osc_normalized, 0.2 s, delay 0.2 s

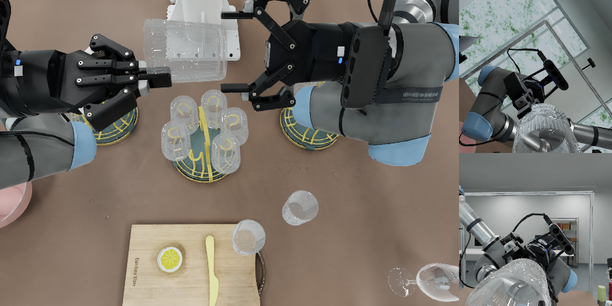R 595 -65 515, -5 100 0, 100 5 0, 7. L 564 10 521, -1 -100 -1, -57 0 82, 88. Camera 834 -16 815, -40 9 -91, 7 100 7

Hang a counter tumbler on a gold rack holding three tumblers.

[0.000, 0.000, 0.000, 0.000, 0.000, 0.000, 0.89, -0.002, -0.007, 0.000, -0.001, -0.004, 0.001, 0.39]
